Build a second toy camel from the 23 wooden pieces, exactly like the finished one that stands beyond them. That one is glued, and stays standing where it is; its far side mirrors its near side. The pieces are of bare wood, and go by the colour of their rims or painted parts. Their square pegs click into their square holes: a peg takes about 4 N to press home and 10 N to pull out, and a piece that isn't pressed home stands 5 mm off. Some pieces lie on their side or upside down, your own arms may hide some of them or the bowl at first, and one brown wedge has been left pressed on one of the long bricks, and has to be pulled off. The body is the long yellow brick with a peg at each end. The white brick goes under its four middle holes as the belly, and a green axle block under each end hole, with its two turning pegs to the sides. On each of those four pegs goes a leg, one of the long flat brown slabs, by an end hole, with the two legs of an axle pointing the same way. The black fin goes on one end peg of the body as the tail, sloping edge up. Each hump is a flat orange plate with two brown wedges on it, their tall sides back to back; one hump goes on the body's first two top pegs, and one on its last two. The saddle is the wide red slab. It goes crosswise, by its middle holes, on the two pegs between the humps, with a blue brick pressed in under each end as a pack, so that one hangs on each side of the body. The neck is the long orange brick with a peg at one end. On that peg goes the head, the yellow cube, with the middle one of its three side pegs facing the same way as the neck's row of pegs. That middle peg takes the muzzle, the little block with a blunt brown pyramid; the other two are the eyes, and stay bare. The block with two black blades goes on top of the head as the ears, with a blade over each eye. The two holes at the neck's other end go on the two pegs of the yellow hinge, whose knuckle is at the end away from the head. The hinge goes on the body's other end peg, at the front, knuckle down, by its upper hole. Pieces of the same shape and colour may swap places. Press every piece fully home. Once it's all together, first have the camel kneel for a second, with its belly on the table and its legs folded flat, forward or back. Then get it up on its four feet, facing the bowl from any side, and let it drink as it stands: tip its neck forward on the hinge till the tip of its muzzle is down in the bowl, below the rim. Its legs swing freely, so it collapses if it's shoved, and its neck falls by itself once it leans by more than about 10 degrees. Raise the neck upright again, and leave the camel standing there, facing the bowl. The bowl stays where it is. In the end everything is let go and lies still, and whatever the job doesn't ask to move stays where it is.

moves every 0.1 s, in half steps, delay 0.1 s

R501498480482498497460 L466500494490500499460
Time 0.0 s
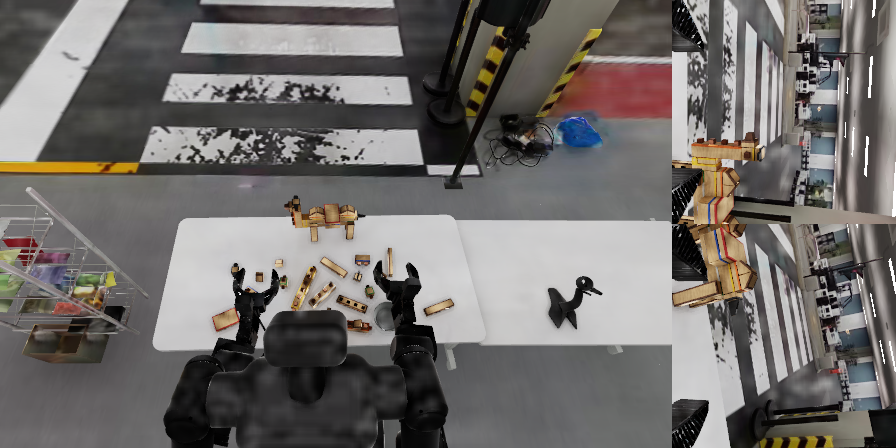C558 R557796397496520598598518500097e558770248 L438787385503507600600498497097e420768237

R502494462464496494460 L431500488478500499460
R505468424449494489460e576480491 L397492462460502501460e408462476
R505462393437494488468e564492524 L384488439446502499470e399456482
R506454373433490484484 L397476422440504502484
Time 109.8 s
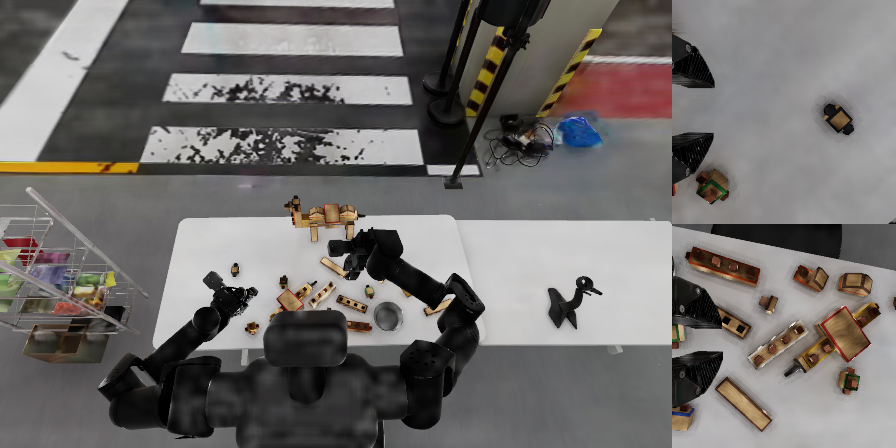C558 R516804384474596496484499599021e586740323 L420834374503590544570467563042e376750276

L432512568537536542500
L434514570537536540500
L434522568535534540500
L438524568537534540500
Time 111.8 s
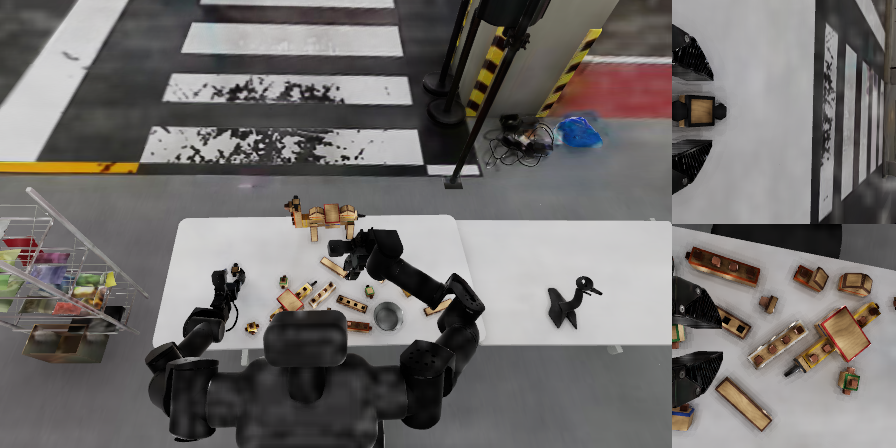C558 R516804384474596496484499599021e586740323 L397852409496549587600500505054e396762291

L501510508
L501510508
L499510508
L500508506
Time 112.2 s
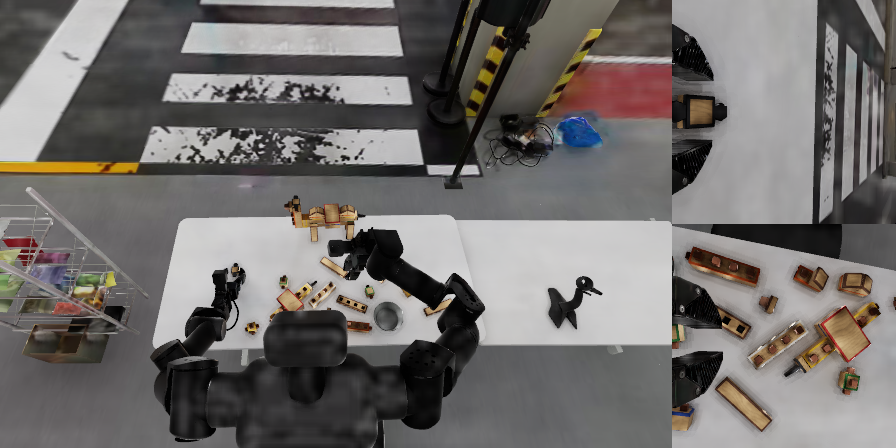C558 R516804384474596496484499599021e586740323 L397854411496549587600500505054e399763293

L500504504
hold
hold
hold
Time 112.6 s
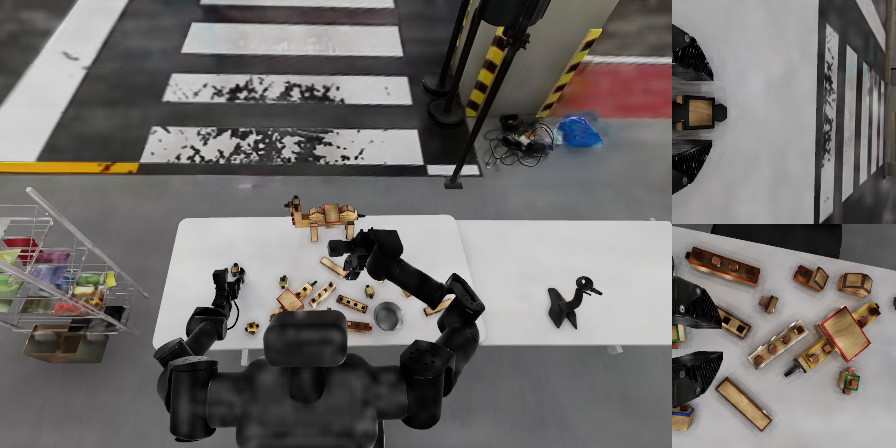C558 R516804384474596496484499599021e586740323 L397855411496549587600500505054e400763295

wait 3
L500500500498500500462
L500500500498500500462
L498498500500500500470
L498500500500500500487
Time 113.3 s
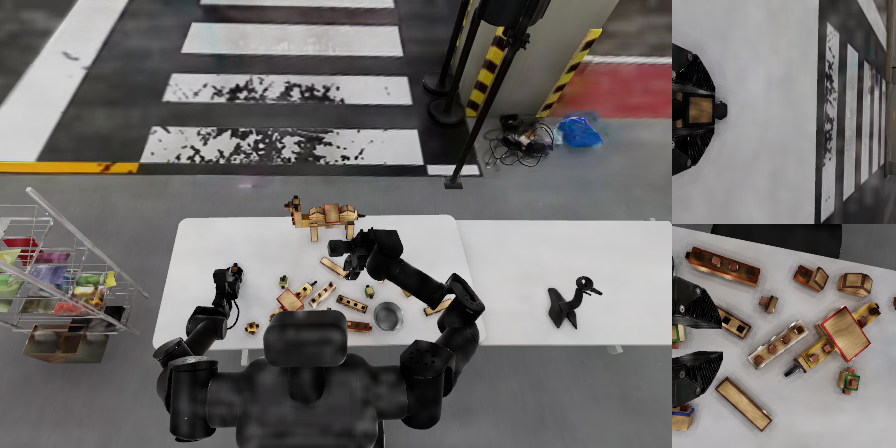C558 R516804384474596496484499599021e586740323 L397855412496550587600500504030e400763295

L498502498500500500487
L500502498500500500487
hold
hold
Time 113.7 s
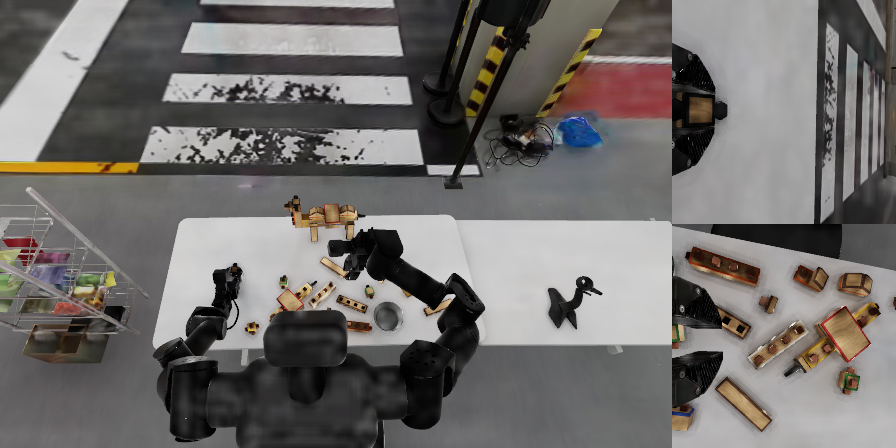C558 R516804384474596496484499599021e586740323 L397855412496550587600500504030e399763294

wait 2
L500486500
L500470500
L507444486500516500490
L520428469500534500490
L532432430500550502490
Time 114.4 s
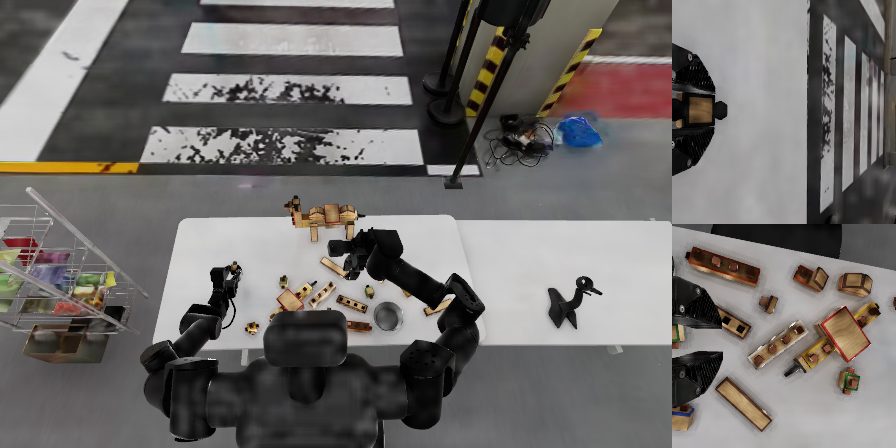C558 R516804384474596496484499599021e586740323 L397847410503550587600500497030e390758290

L552444400500560500490
L554462380498562500490
L552468378498560500490
L552478376498558502490
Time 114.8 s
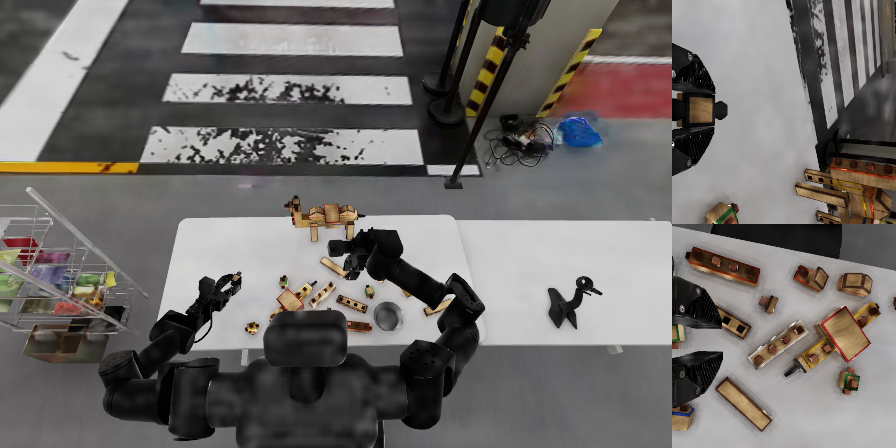C558 R516804384474596496484499599021e586740323 L407835390538549578590500456030e373745279

L548484379498558502490e474464468
L548492377498560500490e484480475
L544494381500558500490
L537518391500560502490
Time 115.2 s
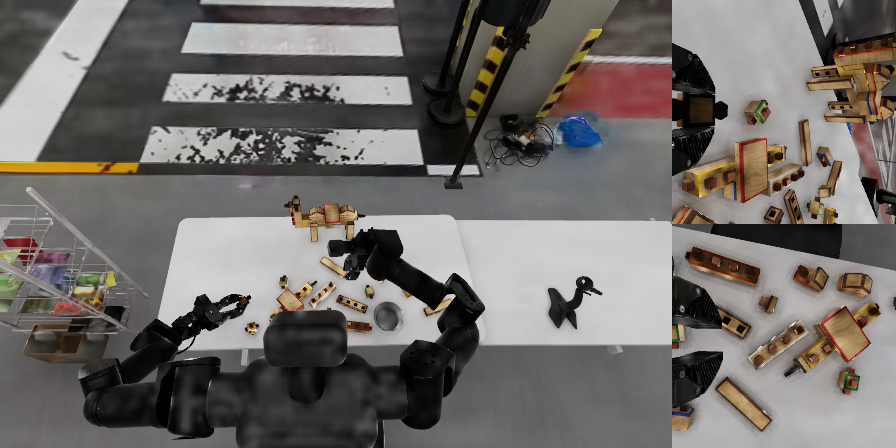C558 R516804384474596496484499599021e586740323 L419832365568550554562500422030e368739274

L534536400500564502490
L515542451500540502490
L496542494500514502490
L492526505
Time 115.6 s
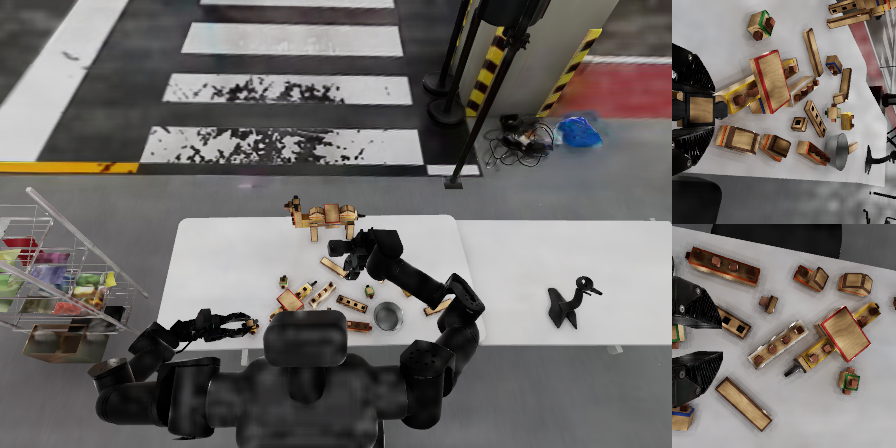C558 R516804384474596496484499599021e586740323 L425838348583550526531500405030e372745276

L494510502
L496500502
hold
hold
